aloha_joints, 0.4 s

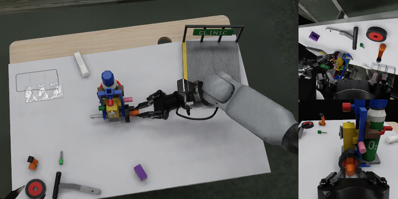R joints -4 54 -57 66 44 4 -46, 525 15 31, 5 83 -55, 100 -6 0, 21. L joints 42 16 56 -114 92 35 -29, 302 323 139, 69 -59 -42, 48 81 -34, 76. Camera 107 29 1270, 35 -5 -94, -14 -99 0
[0.735, 0.272, 0.975, -1.983, 1.598, 0.619, -0.513, 0.86, -0.068, 0.940, -0.987, 1.150, 0.773, 0.071, -0.798, 0.24]

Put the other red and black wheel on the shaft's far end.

[0.674, 0.382, 0.927, -2.121, 1.850, 0.398, -0.247, 0.87, -0.068, 0.940, -0.987, 1.150, 0.773, 0.071, -0.798, 0.00]
